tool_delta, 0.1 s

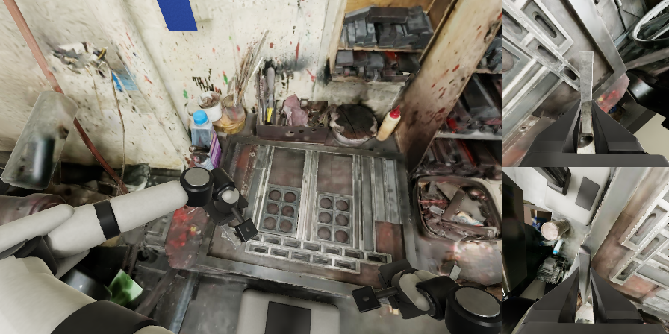R 260 685 38, 0 100 -6, -23 6 97, 17. L -145 664 217, -26 94 -21, -75 -33 -57, 16. Camera 735, -9 86 50, 99 10 0

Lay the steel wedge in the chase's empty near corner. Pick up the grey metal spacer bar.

R509528492494498517483 L522488495492507487484
